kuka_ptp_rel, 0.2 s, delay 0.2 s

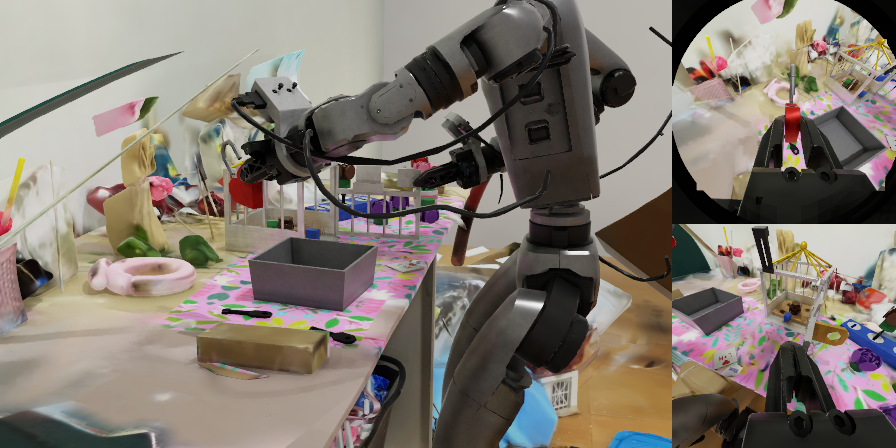R joints 34 -32 28 -22 7 -20 -5, 155 -96 105, 87 39 -29, 41 -91 1, 0. L joints 10 93 -12 20 -82 -16 -45, 284 314 186, 77 -49 -42, -54 -84 0, 16. Camera -66 1226 368, 26 -94 -24, -96 -26 0

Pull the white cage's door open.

R: PTP_REL {A1 -0.02, A2 -2.46, A3 -2.13, A4 1.63, A5 3.65, A6 -2.31, A7 1.99}
L: GRIP(0.0)
